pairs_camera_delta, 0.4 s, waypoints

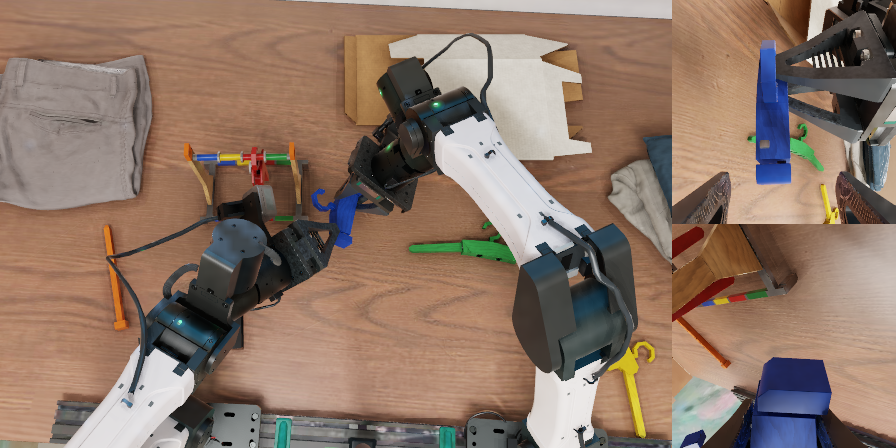R 18 -35 836, -59 39 70, 77 55 33, 29. L -22 20 775, 62 -38 68, 59 -35 -73, 51. Camera 921, 0 -30 -96

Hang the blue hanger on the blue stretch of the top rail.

R: position x=+0 y=+0 z=-1 rotation rx=+0.1 ry=+0.0 rz=+0.0 grip=-17 | L: position x=+32 y=-17 z=+40 rotation rx=-1.4 ry=-0.6 rz=-0.7 grip=+1
